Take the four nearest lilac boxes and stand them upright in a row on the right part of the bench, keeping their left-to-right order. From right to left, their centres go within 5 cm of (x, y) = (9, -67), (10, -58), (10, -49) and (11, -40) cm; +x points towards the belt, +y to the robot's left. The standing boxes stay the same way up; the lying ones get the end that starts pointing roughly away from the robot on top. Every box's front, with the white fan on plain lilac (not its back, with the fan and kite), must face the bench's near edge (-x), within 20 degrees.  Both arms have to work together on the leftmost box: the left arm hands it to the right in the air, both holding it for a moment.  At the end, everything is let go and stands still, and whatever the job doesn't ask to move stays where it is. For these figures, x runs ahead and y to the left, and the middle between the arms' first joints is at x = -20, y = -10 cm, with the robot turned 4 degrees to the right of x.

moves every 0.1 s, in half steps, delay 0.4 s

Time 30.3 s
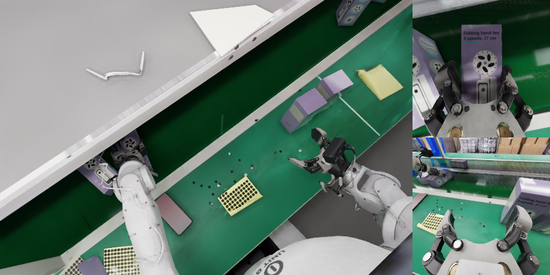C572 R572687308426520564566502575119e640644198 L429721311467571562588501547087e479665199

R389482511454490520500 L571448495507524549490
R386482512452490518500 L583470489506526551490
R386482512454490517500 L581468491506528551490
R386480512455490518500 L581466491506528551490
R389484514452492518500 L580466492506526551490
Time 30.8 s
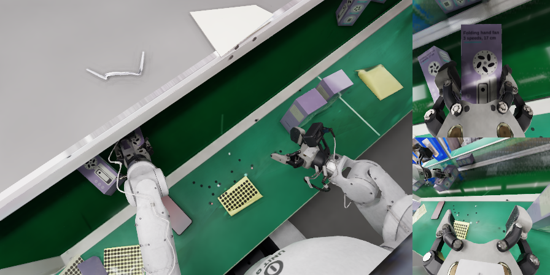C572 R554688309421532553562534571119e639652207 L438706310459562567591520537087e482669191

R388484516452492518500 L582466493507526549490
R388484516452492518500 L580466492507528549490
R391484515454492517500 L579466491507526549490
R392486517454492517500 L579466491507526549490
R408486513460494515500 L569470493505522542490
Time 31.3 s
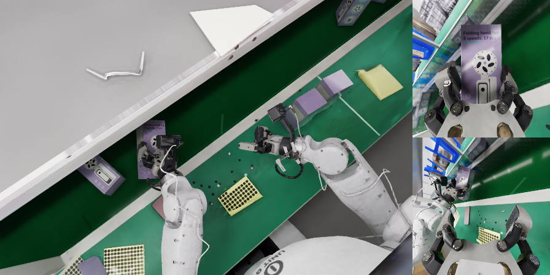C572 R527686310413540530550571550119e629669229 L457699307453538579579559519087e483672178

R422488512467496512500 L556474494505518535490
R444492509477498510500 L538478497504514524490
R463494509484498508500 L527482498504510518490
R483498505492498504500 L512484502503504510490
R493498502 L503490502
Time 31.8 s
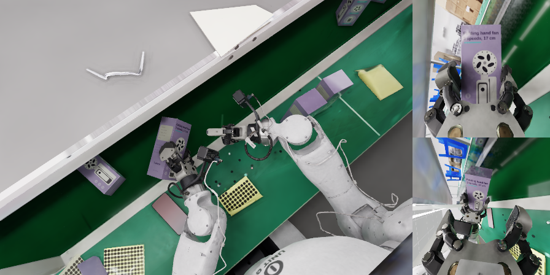C572 R502684313407536509537591519119e609678246 L476692305460516590551586507086e480672173

L498490503
L498490503
L498490503
L498490503
L499492502
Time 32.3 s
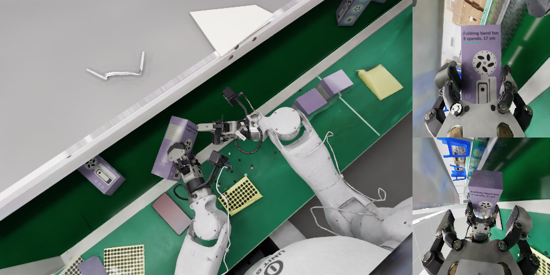C572 R496683313406533504533594511119e602679250 L480691304463512592543590505086e479672172

L499494502
hold
hold
hold
hold
R482510501
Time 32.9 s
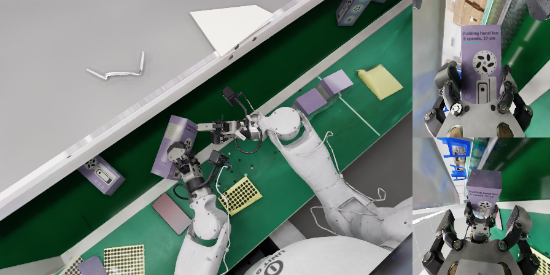C572 R496683314406533504533594511119e601679250 L480690305463511592542590506086e478672172

R462520500498498499500
R438530497497496498500
R426532500
R437524499499498502492
R457514499499498502492
R480508502500500500460
R492502501501500498460
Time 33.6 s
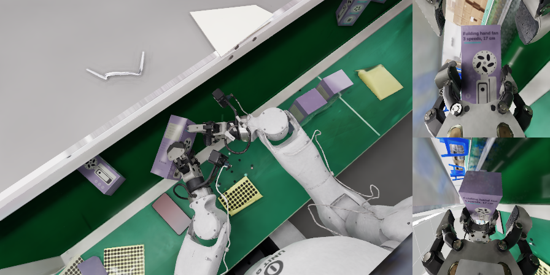C572 R487687314406534503534594509119e597679252 L480690305463511592542590506086e478672172

R499500502501500498460
R500502500501500498460
R500502500501500498460
R500502500501500498460
R500502500501500498460
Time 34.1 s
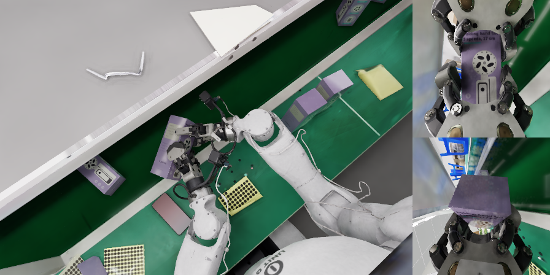C572 R479690313406533502533594509086e591679254 L480690305463511592542590506086e478672172

hold
hold
R503502500 L501502498500502500536
R503502500502500501490 L501502498500502500536
L501502498500500500530
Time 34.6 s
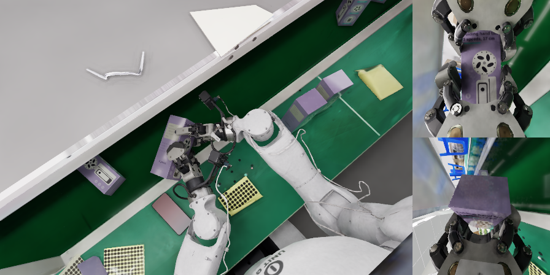C572 R479690313406533502533594509085e590678254 L480690305463511592542590506086e478672172

L500504497500500500510
R500496503 L509502482
L517498465
R505496519 L515490430
R510494536 L506484405
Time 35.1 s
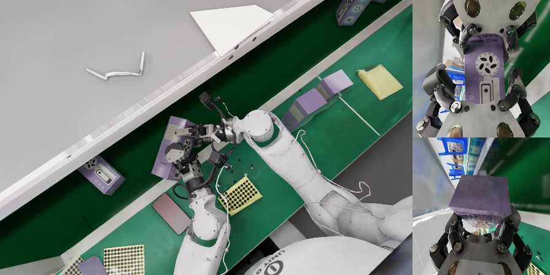C572 R479691313406534502534594510085e591679254 L480689305464510593542590507119e478672171

R536488561510502497490 L460494402499496494500
R558482574518502494490 L420500414500494490500
R595480555532506485490 L388510439502482481500
R615476525543508481490 L386514460504474470500
R623484496546508478490 L398516488505468461500
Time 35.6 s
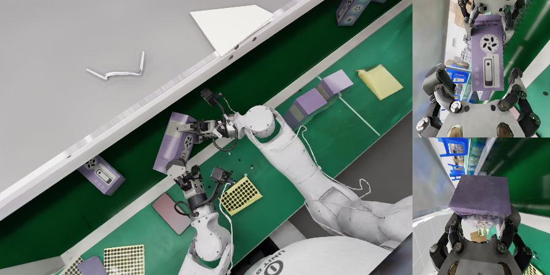C572 R481690318406534502534594510085e592678256 L481687290464510593543590507119e475670160

R625488487547508476490 L408516503507466459500e529516518
R626486483549506477490 L415520514507466459500e535522533
R628486484549506477490 L415522514507466459500
R628488484547508476490 L415520514507464459500
R626488483544508476490 L414518516507464459500
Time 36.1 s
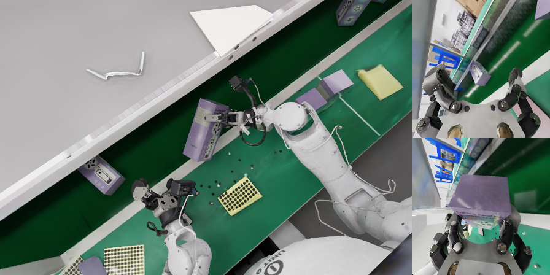C572 R507686327412544520548580536085e610676254 L456690280450519584562576519119e471667150

R626490483544508476490 L414518516507464459500
R628490484546508475490 L412518514507464459500
R612508487543508475490 L414518516508466458500
R596526492541508477490 L412518514508464458500
R568548498535506482490 L413518513507464459500
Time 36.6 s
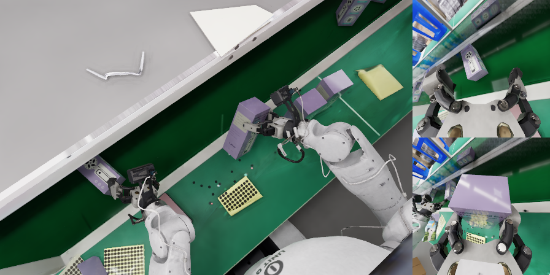C572 R538681324423545546564547561085e635667236 L436696283437537568576548544119e477671161

R549564503529506482490 L418518514505466461500
R529562502520506488490 L429516512506472467500
R513552500512504494490 L440512511505476471500
R504536501505500497490 L459510506503482480500
R502526501 L471504505503488487500
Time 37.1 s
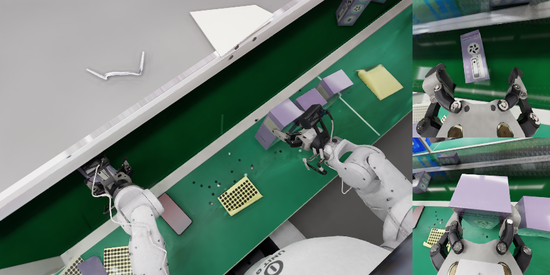C572 R561685324435536566573509567085e644654216 L416702287437558552571516569119e478671178

R499510502 L488506503501494493500
L494502501
hold
hold
hold
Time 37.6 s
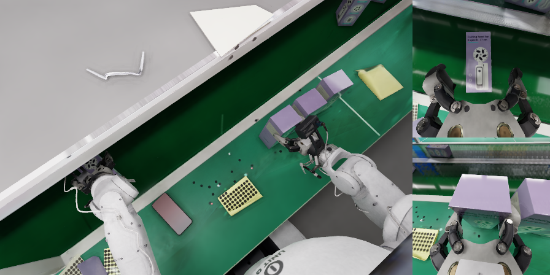C572 R564695324438534570575500566085e643654213 L405704289441568544561501580119e475667189

hold
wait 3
R500500500500500500514
R500500500500500500513
R500500500500500500511
hold
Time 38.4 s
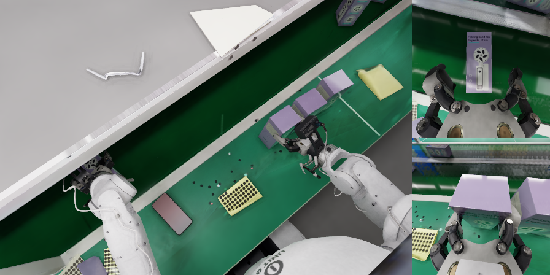C572 R564695324437534570575500567085e643654214 L405704289441568544560500580119e475667190

hold
hold
hold
hold
hold
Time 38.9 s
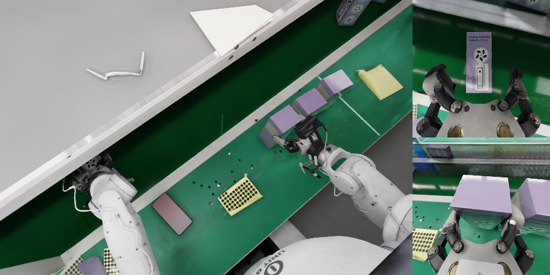C572 R564695324437534570575500567097e643653213 L405704289441568543560500580119e475667190

R501500498
hold
R511494486 L494522501507500495500
R520490475 L489542501515500491500
R539482454 L482570496514500488500
R551476439 L481586498513502490500
R521490422498500499523 L484572498508500493493
R483504415498496499523 L490550497501500496493
R442516418499492502515 L496518505500500500460
R425526430499492502500 L499504502500500500460
R427524444498492503500 L500500503500500500460
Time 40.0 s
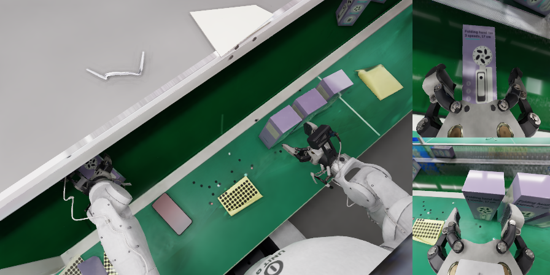C572 R570691314437533570574499567100e645644204 L401718290446567551560488579119e476667190

R438520456498494503500 L498502499500500500460
R457514471 L498502499500500500460
R471510479 L498502499500500500460
R486504492
R496502499
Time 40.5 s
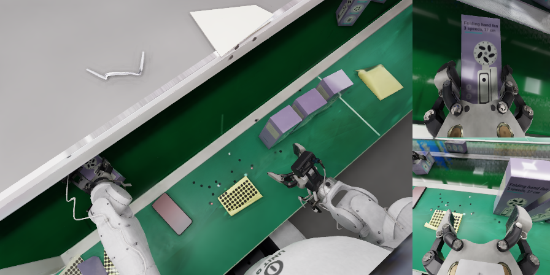C572 R556695297432534565569499572119e642640197 L400722290447567552560487579089e476667191

hold
hold
hold
hold
hold
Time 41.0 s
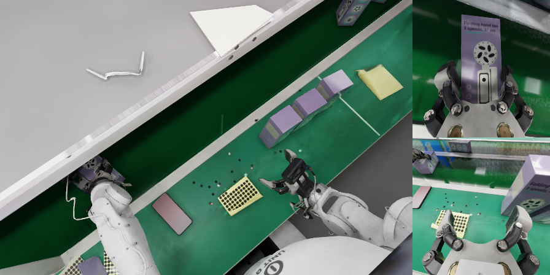C572 R551697293431534564568500573119e640642197 L400722290447567552560487579089e476667191

hold
R492500501498496503500 L501480498
R483500502493494505500 L503460500
R467496507488492511500 L521424506500506516490
R456492511485492516500 L541402512502510530490
R441488517482492519500 L572422516503516541490
R431484519478490521500 L586450514501520550490
R424478519477490525500 L597470510499522553490
R425474520476490527500 L597468510499522553490
R427474518476490527500 L595466509499520550490
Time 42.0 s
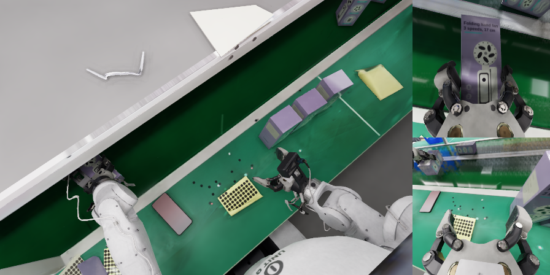C572 R544697294425534557564514575119e638648201 L405708290440560553564496577089e478669186

R428470520477490525500 L595466509500520551490
R428468520476490524500 L595466512500522551490
R428464520476490527500 L597468510500522551490
R431460519476490527500 L595468509500520551490
R432462518476490524500 L593470508497520552490
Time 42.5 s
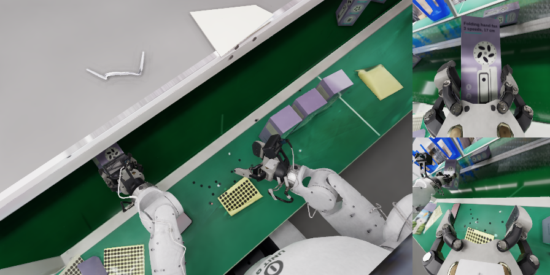C572 R526692298414528543552544573119e630662211 L427699292429530564570529565089e486673175

R434458519476492524500 L592470509497520552490e523504487
R437458519477492525500 L592470509500520551490e526504490
R444462516480492522500 L591472508500520548490
R450466514482492519500 L589470507500520548490
R461470510485494516500 L575474506500516541490
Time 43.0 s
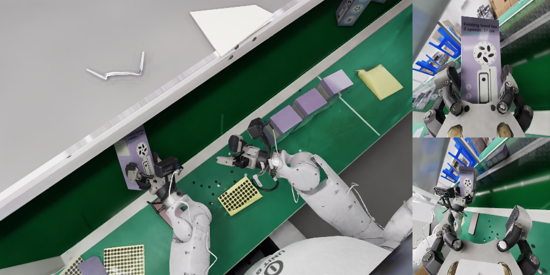C572 R508684302406517530533570564119e618673222 L449691294435497576558562552089e488674170

R467474509487496513500 L563480504500512536490e515502497
R477482507491496508500 L543482504500508526490e515502497
R483486505495498506500 L530486504502506514490
R493494502 L514490501502504507490
L507492501
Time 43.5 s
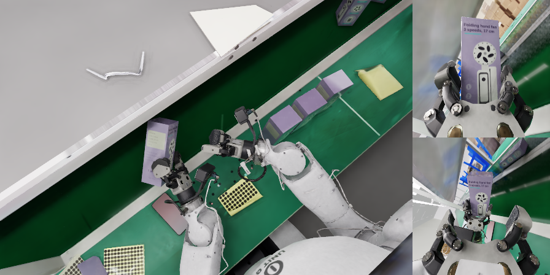C572 R496676305403505522516584552119e608678230 L470684296454474585535583544088e491674168

L503492500
L502492501
L503492502
L503490502
L504492501
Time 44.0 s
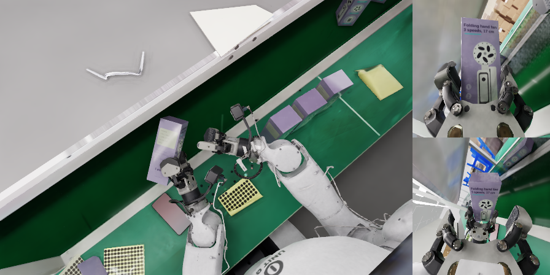C572 R493674306402502521512586549119e605678232 L475683297460470587528586542088e492675168

L503494500
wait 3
R486502504498498499500
R474504507
R450504511498496499500
R435506515498496499500
R434502516500496497500
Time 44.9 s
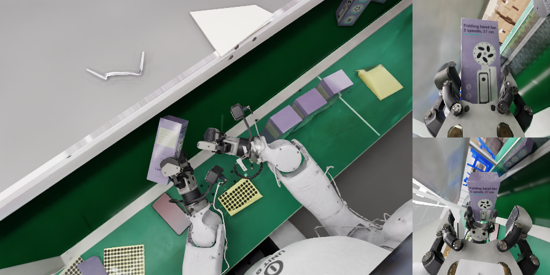C572 R493674306402502520512586549119e604678232 L475682297460470587528586543088e492675168

R440502514
R458500510500498500493
R472500506500500500492
R486498504500500500460
R493498502500500500460
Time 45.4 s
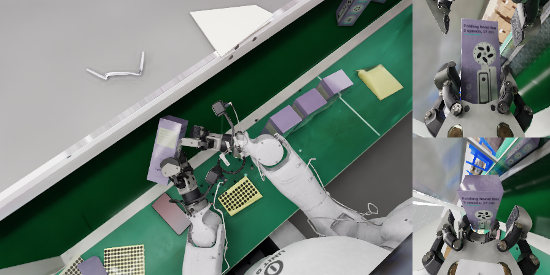C572 R480675308402504518512587548119e596680239 L475682297460470587528586543088e492675168

R499500502500500500460
R499500502500500500460
R499500502501500498460
R499500502501500498460
R499500502500500500460
